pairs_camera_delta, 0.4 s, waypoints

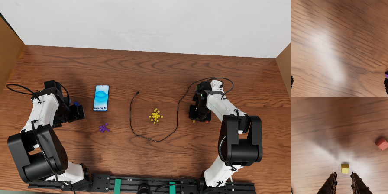R 253 113 911, -2 46 89, 98 17 -7, 14. L -344 115 830, -1 47 88, 94 -30 17, 95. Camera 884, 2 -46 -89

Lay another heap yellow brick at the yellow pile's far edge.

R: position x=+3 y=+0 z=-3 rotation rx=+0.7 ry=-0.2 rz=+0.7 | L: position x=+0 y=+0 z=+0 rotation rx=-0.1 ry=+0.1 rz=+0.0 grip=+1
